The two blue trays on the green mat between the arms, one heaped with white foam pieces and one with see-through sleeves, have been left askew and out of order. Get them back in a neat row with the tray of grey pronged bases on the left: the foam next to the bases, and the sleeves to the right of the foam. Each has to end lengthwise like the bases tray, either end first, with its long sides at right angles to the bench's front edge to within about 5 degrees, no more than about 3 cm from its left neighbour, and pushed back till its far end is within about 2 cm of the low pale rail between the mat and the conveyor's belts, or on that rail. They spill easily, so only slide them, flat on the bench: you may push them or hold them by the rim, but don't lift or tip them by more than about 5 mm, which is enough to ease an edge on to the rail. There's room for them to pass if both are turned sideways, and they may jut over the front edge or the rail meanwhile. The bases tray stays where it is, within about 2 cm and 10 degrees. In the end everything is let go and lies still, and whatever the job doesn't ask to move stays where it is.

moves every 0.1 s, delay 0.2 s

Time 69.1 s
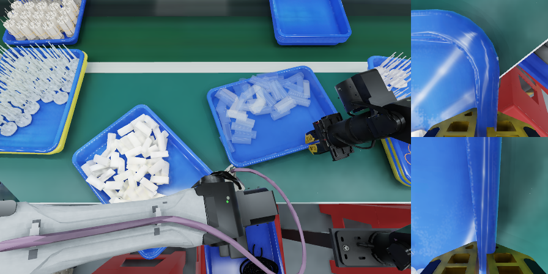C569 R570634295475596512531520407004 L497635257488598515566519427004

R501495492501470503500 L495487493504522497500
R502495497501470502500 L495487497504520497500
R503495502501470502500 L495488500504519497500
R504495506502470502500 L494488504505517498500
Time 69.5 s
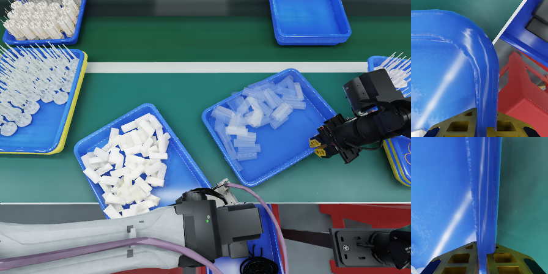C569 R573634293472596506550520416004 L492635253490598517555519419004

R505495507502471502500 L494488507505516498500
R506495510501471501500 L496488511506515498500
R506495512501471501500 L497488513506515498500
R508496515501471500500 L499488516506514498500
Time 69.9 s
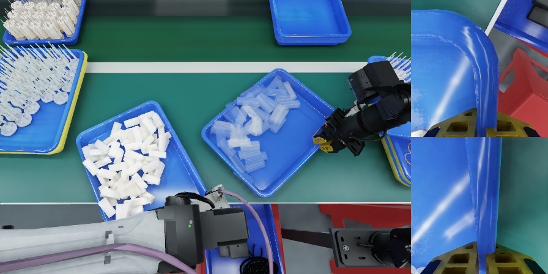C569 R576634296472596500567520429004 L487635252492598518546519414004

R510496515501471499500 L500488519506513497500
R509497516501472499500 L500487522506512497500
R508497516500473499500 L500487523506511498500
R503497516500474499500 L500487524506511498500
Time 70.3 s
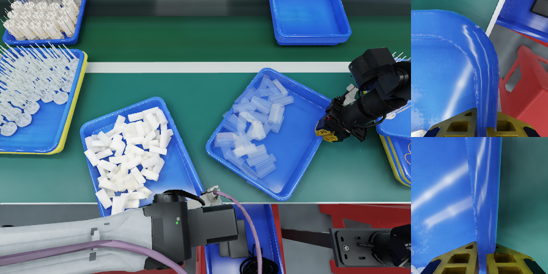C569 R579634303472596495582521446004 L485635254494598519539520410004

R498496516500474499500 L500488524506511498500
R492496516500476500500 L497488525506512498500
R488495516499478501500 L496488525506513498500
R479495517499481502500 L494489525505514499500
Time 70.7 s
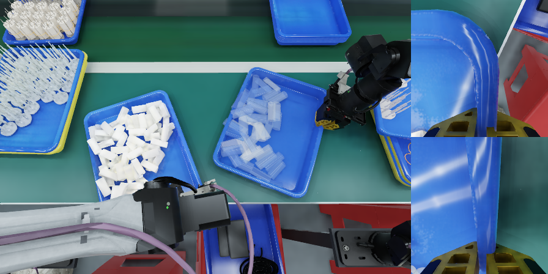C569 R580634311474596490591521464004 L483635258495598519534520408004

R473495517500483502500 L492489525505514499500
R467495515499485503500 L488490523505515499500
R463495514499488503500 L484491521505515499500
R461495513498491503500 L482491520505515499500
